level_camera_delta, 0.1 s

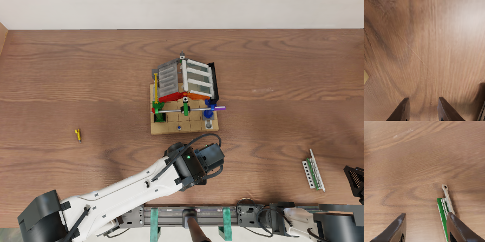R 467 591 64, -17 64 75, 94 34 -8, 35. L -33 669 77, -20 97 14, -9 12 -99, 25. Camera 784, 0 94 33, 100 0 0

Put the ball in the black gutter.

R522520518505493514499 L515501538509523511499
